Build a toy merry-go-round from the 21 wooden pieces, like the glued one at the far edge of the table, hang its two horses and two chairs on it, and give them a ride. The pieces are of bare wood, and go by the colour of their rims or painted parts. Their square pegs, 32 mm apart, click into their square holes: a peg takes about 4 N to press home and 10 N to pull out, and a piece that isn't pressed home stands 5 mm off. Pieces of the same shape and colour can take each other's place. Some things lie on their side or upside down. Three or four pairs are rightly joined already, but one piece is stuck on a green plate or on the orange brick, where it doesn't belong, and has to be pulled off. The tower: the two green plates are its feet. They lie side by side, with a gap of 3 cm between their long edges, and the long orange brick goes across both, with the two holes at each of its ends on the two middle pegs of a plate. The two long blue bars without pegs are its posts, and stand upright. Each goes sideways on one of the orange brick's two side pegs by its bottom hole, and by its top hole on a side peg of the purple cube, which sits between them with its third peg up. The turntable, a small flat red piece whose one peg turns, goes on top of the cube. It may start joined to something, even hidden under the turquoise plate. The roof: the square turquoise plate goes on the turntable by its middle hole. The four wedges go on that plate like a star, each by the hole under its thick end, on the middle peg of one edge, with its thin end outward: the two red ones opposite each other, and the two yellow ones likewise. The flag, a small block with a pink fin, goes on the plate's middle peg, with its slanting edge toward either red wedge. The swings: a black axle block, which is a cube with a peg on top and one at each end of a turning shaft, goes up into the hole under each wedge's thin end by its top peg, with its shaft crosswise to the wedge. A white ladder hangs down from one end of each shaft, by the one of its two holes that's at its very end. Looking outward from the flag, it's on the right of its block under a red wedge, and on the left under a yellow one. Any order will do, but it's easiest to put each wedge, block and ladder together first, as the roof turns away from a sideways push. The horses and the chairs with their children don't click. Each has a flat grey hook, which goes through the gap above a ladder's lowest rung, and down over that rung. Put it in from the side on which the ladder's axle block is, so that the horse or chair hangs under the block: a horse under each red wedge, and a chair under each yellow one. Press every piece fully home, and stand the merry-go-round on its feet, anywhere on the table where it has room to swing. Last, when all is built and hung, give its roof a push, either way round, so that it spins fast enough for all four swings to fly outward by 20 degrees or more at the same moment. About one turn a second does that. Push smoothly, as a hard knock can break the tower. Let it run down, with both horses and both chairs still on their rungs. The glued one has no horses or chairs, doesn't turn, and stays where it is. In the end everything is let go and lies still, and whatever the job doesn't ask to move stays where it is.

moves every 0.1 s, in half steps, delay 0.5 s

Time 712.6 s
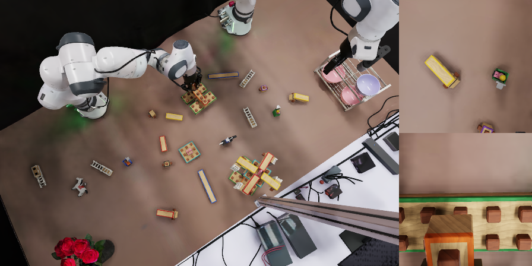C577 R487818388514597481579501562032e393685354 L634723371502600494420498440088e577668480

R512516496494502492490
R512516496494502492490
R512514496496502493490
R513510498496502493490
R512508496496500493490
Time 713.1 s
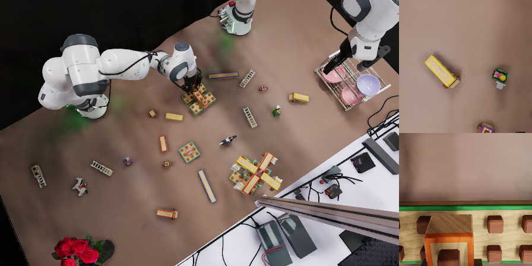C577 R487821388513597481579501562032e395688354 L634723371502600494420498440088e577668480

R512506496494500492490
R510504497494500492490
R510504497494500492490
R508504498495502494490
R504504500
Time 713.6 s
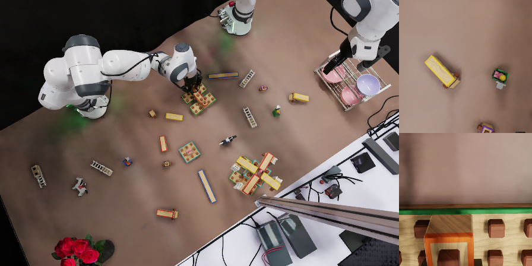C577 R487823388513597482579501561032e396689354 L634723371502600494420498440088e577668480

hold
hold
hold
hold
hold
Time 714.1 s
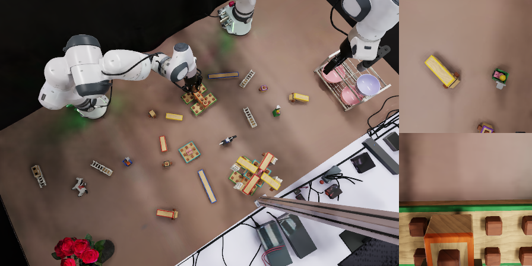C577 R488824388515597480579500561032e397689354 L634723371502600494420498440088e577668480

hold
hold
hold
hold
R500502500
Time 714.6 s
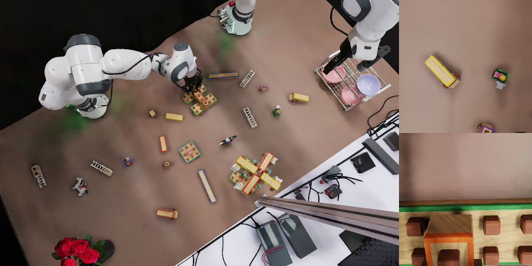C577 R489824388516596479579500561032e397689355 L634723371502600494420498440088e577668480

R500504500
R500504500
R502504499
R502504499
R502504499
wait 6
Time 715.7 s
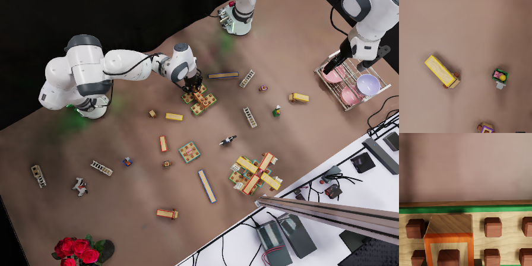C577 R489825388516596479579500561032e397690355 L634723371502600494420498440088e577668480

hold
R500502500
R500504500
R500506500
R500506500
R500506500
R500506500
R500504500
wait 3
R500502500
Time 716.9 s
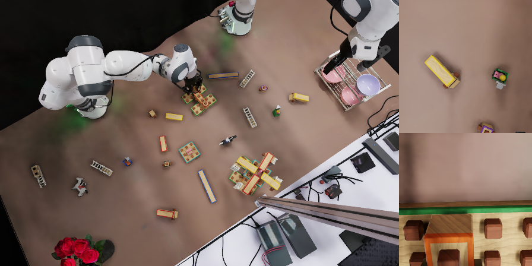C577 R489826388516596479579500561032e398690355 L634723371502600494420498440088e577668480

R500504500
R500510500
R498516501
R498522501499498498490
R498530501
R497538499
R496544500
R493550499
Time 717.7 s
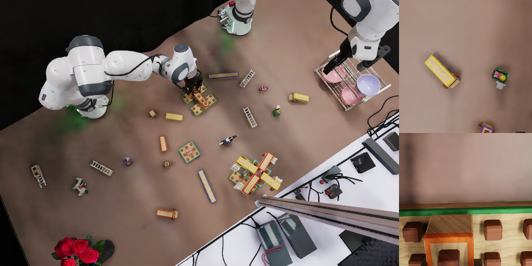C577 R489826388516596478579500561032e398690355 L634723371502600494420498440088e577668480

R493554499501500502490
R491548500
R491548500
R489548501504502504490
R489548501505502506490
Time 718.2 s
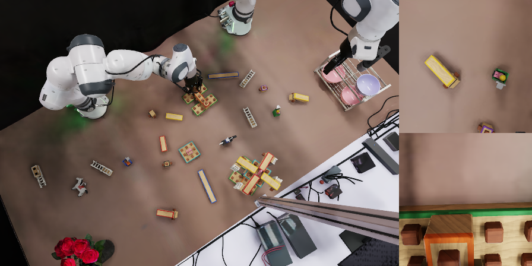C577 R490827388519595477579499562032e399691356 L634723371502600494420498440088e577668480

R489548501505502506490
R489548501505502506490
R487524502506502508490
R487498502507502510490
R487498502507502510490
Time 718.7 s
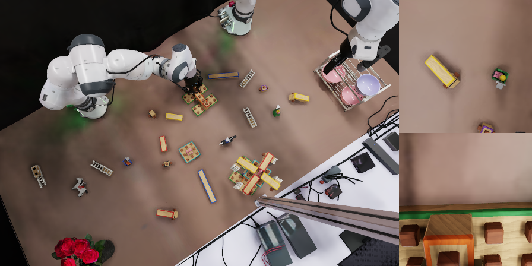C577 R490828388520595476579499562032e399691356 L634723371502600494420498440088e577668480

R487498502507502510490
R487500502506500508490
R486500503506500508490
R487500502506500508490
R487502502504500507490
R487504502
R490506503
R490506503
R492504502
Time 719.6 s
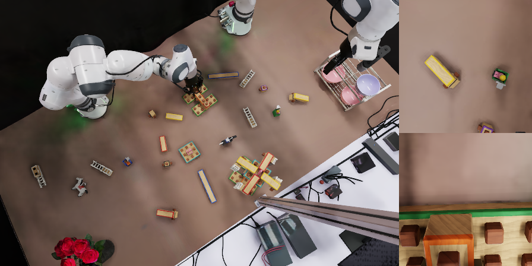C577 R490827388519596478579499561032e399691355 L634723371502600494420498440088e577668480

R496502500
R497502499
hold
hold
hold
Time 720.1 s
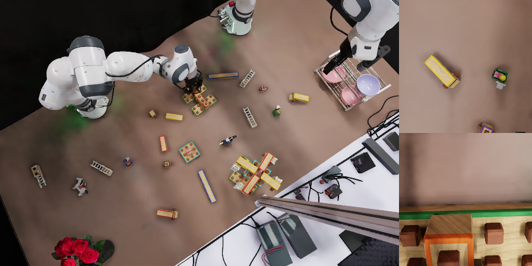C577 R489827388517596479579500561032e399691354 L634723371502600494420498440088e577668480

hold
L485510501500500500478
R500500500 L470518499500500500478
L446532500500500500479
L427544501
L411548504
L405550512
L405548516500496500500
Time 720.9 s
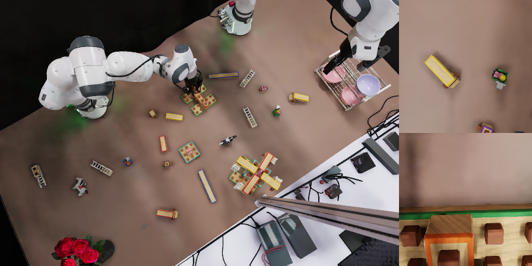C577 R489828388516596479579500561032e399691354 L634723371502600494420498440078e576668480

L408548517
L410548516
L411548515
L411550513
L409550514
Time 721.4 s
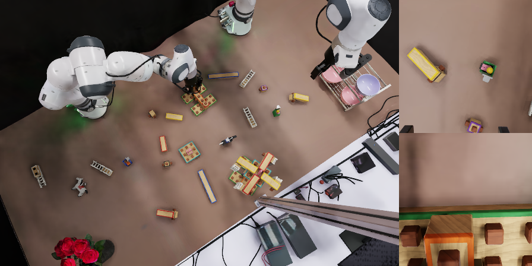C577 R489828388516596479579501561032e399691354 L622731369501600495419498441066e573667482

L409548514499496498500
L409548514
L411548515
L413548514
L416548515
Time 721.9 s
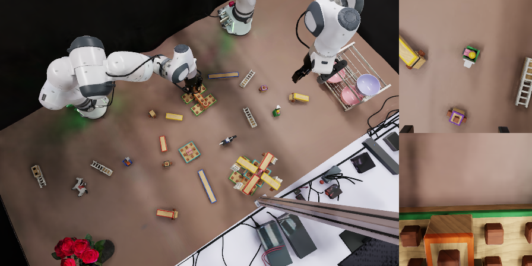C577 R489828388516596479579501561032e399691354 L606741369501600496419499441066e568666486

L416546515498496501500
L415546513
L415546513
L412546513
L412546513500496500500
